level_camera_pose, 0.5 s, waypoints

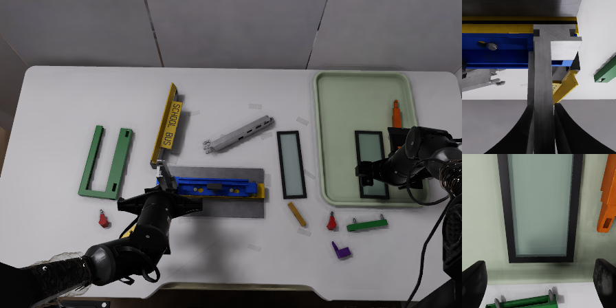R 360 869 280, -1 100 1, 100 1 -5, 81. L -129 804 241, 1 73 68, -100 0 1, 14. Camera 929, 1 93 37, 100 -1 0
R590717320499600501600501495081 L468701310501573568400500501014

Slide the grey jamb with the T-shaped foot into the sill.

R590717320499600501600501495082 L468701312501573569400500502000
